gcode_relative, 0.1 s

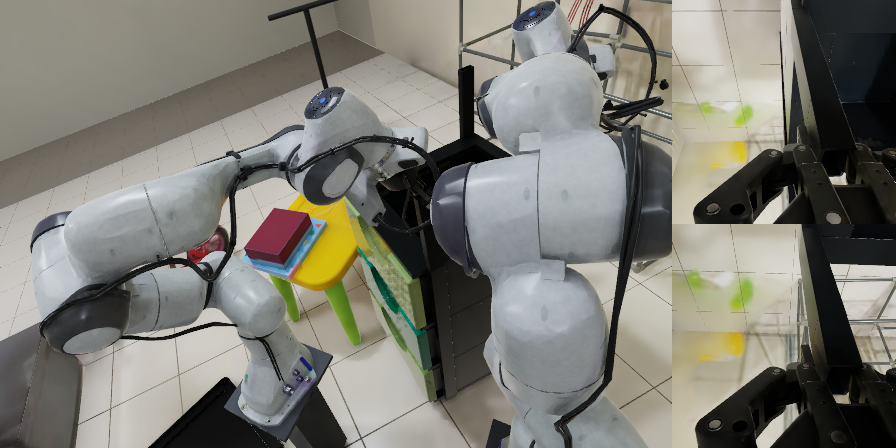R 604 -262 896, 39 -30 -87, 60 80 -1, 23. L 301 -20 902, 41 -28 -87, 61 79 3, 24. Camera -301 -276 1455, 57 50 -65, 47 -85 -23

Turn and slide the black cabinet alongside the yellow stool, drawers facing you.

T1 G91 G1 X2.5 Y1.8 Z-0.5 A-0.2 B-0.1 C0.7 S0.2
T2 G91 G1 X0.6 Y-1.7 Z-0.6 A0.0 B-0.1 C0.6 S0.0
